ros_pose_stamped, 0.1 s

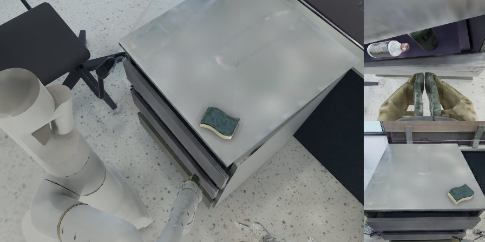R 331 -232 -351, 59 37 -71, 7 -91 -42, 0. Camera 72 -465 947, 26 33 -91, 78 -63 0
pose: {position: {x: 0.3305, y: -0.2320, z: -0.3509}, orientation: {x: -0.925, y: 0.034, z: -0.312, w: 0.214}}
gripper: {position: 0.0000}

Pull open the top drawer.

pose: {position: {x: 0.3233, y: -0.2496, z: -0.2860}, orientation: {x: -0.903, y: 0.006, z: -0.367, w: 0.225}}
